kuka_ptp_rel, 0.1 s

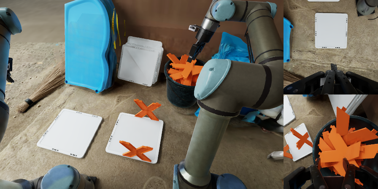R joints 78 -67 59 -69 -77 114, 617 -237 342, -17 26 -95, 78 -55 -29, 59. L joints 115 -95 87 -82 -90 -53, 349 624 389, 0 0 -100, -98 19 0, 0. Camera -126 4 853, 67 4 -74, 6 -100 0

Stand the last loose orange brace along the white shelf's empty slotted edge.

R: PTP_REL {A1 -1.63, A2 -0.10, A3 1.61, A4 -0.89, A5 2.63, A6 -5.48}
R: GRIP(59.2)
L: GRIP(0.0)
